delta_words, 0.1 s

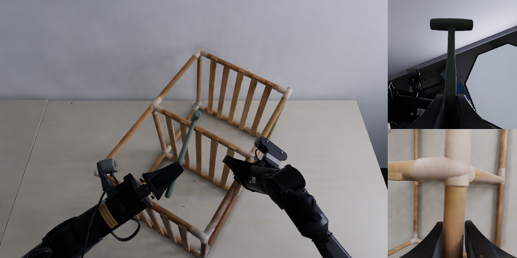R 116 735 304, -25 86 45, 80 45 -41, 17. L -44 517 224, 82 -9 57, 14 -93 -35, 12. Camera 1056, -1 85 52, 100 1 0

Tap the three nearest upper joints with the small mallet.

R right 13 up 18 near 18 tipaway 7 ccw 9 tipright 6 close 17 L right 0 close 12
